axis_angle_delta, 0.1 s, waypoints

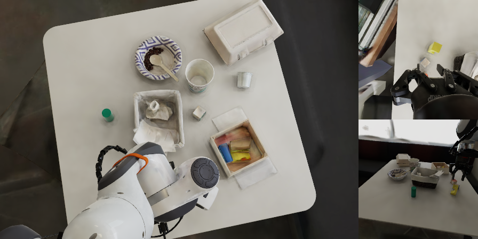R 332 -155 72, -10 25 -96, 87 50 3, 61. Camera 249 -211 1311, 23 6 -97, 25 -97 0

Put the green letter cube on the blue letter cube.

position: 3.4 -3.1 1.5; rotation: -0.33 0.36 -0.87 4.1; gripper: 6.0
